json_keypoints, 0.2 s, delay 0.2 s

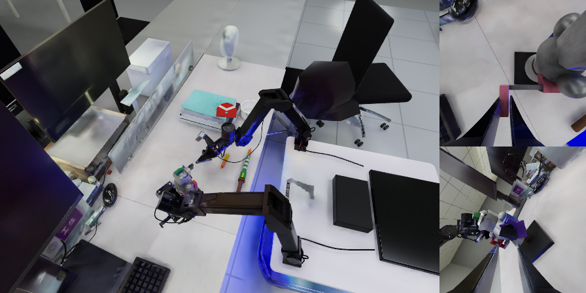R 446 42 120, 53 85 -1, 42 -27 -87, 31. L 466 277 123, 44 -29 -85, -52 -85 2, 14. Camera 201 627 1023, 16 -60 -79, -97 -26 0
{"right": {"points": [381.8, -59.7, 120.4, 434.9, 48.8, 141.5, 456.3, 35.0, 97.6]}, "left": {"points": [413.5, 311.9, 225.4, 457.3, 262.4, 123.8, 474.9, 291.1, 123.0]}}

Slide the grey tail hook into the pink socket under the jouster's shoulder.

{"right": {"points": [381.8, -59.7, 120.6, 435.2, 48.7, 141.2, 456.1, 35.2, 98.3]}, "left": {"points": [407.9, 302.8, 225.3, 455.0, 258.3, 123.8, 465.5, 275.3, 123.2]}}
